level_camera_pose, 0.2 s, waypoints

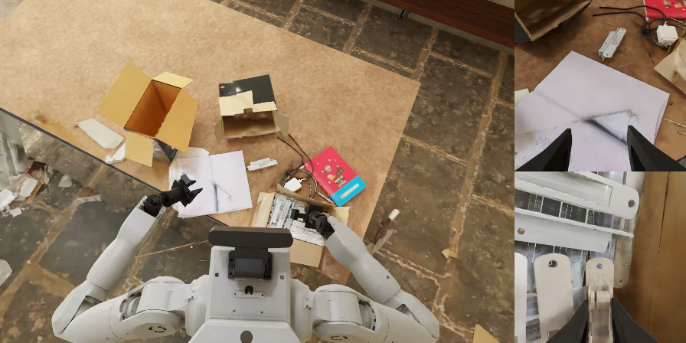R 240 1356 323, -22 86 45, 19 -42 89, 18. L -239 1240 406, 66 53 54, 64 -2 -77, 45. Camera 1447, 1 93 36, 100 -1 0
R560839331478586545519458589018 L440810352566553554564498423045

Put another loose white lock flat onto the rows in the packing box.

R560841331478586546519457588000 L440810352566553553564498423045
